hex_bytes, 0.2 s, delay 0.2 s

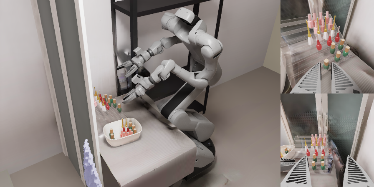R -131 1049 1809, -79 35 -51, -53 2 85, 119. L -106 1157 1609, -74 67 0, 0 0 100, 32. Camera 1272, 0 56 83, 100 0 0

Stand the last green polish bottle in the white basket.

80080080080080080001E7E07FC8D380E7AC7F6B96
